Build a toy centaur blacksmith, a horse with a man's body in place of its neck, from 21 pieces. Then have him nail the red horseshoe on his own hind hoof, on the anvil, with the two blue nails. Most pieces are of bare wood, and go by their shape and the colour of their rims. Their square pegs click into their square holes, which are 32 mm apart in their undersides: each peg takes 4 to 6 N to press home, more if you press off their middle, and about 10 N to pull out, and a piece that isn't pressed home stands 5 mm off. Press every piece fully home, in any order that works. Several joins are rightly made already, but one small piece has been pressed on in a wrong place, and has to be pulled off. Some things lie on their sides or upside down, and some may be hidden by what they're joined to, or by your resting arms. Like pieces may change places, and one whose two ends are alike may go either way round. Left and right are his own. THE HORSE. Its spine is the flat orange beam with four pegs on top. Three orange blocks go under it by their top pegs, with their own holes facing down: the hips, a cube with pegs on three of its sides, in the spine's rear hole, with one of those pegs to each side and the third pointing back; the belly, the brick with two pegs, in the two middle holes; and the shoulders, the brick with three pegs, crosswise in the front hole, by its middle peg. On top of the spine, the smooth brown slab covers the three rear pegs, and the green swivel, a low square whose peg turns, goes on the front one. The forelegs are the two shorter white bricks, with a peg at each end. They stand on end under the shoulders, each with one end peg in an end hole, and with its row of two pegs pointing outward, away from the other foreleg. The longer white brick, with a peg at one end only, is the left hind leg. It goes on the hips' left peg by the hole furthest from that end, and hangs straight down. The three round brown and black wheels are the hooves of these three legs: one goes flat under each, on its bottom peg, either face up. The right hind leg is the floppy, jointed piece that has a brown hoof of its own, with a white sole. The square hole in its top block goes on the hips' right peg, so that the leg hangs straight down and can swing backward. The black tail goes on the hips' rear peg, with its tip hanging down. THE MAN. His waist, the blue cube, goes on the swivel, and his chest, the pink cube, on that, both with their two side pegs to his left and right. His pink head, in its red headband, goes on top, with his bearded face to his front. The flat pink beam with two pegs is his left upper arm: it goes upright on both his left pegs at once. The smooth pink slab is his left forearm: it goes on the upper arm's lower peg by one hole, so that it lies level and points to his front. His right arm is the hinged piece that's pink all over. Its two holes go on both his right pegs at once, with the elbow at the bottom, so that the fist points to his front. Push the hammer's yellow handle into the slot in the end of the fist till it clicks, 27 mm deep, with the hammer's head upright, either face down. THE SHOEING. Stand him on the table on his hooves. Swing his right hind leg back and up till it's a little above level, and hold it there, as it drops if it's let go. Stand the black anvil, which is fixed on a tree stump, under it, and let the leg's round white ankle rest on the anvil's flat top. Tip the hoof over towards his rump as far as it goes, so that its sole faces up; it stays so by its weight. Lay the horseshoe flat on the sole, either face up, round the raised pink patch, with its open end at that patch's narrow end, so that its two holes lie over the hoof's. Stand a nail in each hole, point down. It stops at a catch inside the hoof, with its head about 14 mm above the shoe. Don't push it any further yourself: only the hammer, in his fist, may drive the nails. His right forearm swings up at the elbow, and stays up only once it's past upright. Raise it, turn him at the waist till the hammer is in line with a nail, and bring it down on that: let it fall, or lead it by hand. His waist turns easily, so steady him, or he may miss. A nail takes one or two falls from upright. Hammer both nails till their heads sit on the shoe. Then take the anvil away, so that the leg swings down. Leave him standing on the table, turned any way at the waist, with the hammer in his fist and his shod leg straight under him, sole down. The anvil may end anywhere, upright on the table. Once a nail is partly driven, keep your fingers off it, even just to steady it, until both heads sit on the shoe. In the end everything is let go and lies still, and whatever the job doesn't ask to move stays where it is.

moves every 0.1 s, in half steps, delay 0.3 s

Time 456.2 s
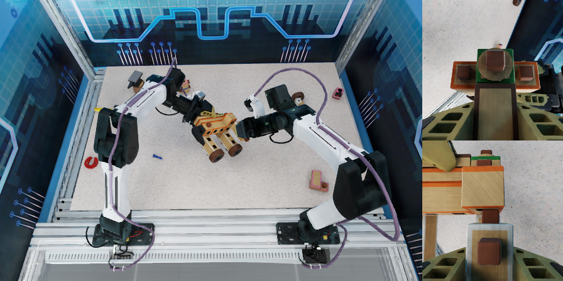C561 R519697371432570522571555545031 L500694380585545474551418525031

R510508479 L498504501
R507508481 L498504501
R505508482494498499490 L498504504
R503510486493498500490 L497504507
R503512486492498498490 L497504507
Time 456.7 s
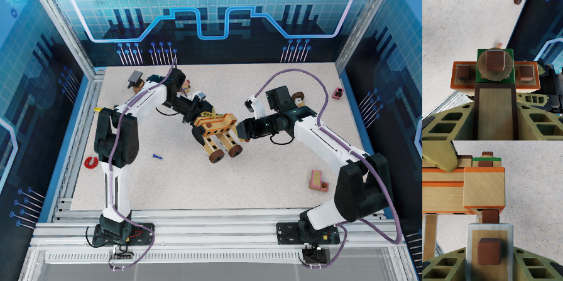C561 R519696370432569523570554546031 L500694379585545473551418526031

R503512486492498498490 L497504507
R503512486492498498490 L497504507
R503512486492498498490 L497504507
R503510486492498498490 L497504507
R503510486493498500490 L497504507
R503510486493498500490 L497504507
R503510486492498498490 L497504507
R503510486494498499490 L497504507
R503510486494498499490 L499502506
R503510486493498500490 L499504506
R502508489494498499490 L499502506
R502508489494498499490 L497502507
R502508489494498499490 L497504507
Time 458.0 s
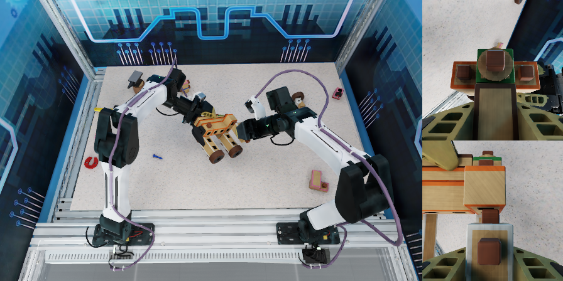C561 R519696370432569523570554546031 L500694379585545473552418526031

R502506489494498499490 L497502507
R502506489494498499490 L499502506
R502504489494498499490 L499502506
R502502492492498498490 L499502506
R500502493492498498490 L499502506
R500500496492498498490 L499502506
R500500496492498498490 L497502507
R498500494492498498490 L497502507
R500504493492498498490 L497502507
R500504493492498498490 L499502506
R500504493492498498490 L499502506
R500504493492498498490 L499502506
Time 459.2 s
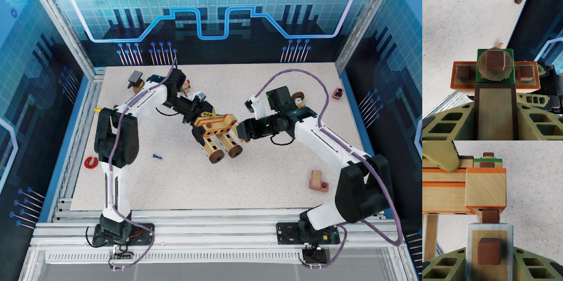C561 R519696370431569523570554546031 L500694379585545473552418525031

R500504493492498498490 L499502506
R500504493492498498490 L499502506
R500504493492498498490 L499502506
R500506496492498498490 L499502506
R500508496494498499490 L499502506
R500508496 L499502506
R500506496
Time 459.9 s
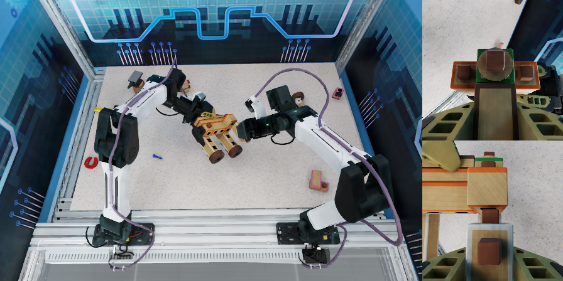C561 R519696370432570522571555545031 L500694379585545473552418525031

R500506496
R500506496
R498506497
R499506498
R499504498
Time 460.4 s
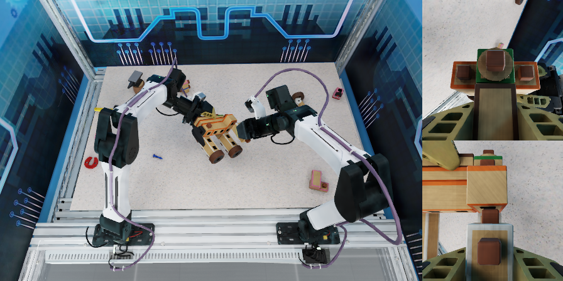C561 R519696369432570521571555545031 L500695379585546473552418525031

hold
hold
R500504500
R500504500
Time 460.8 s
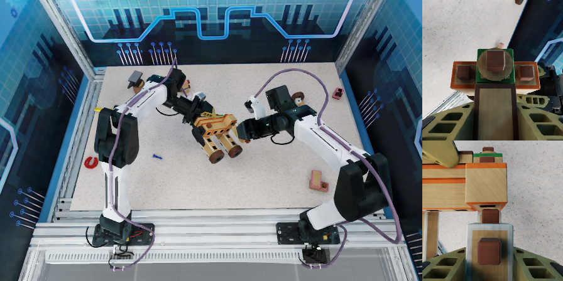C561 R519696369432570520570555545031 L500695379585546473552418525031

R500504500
R498504501
R498504501
hold
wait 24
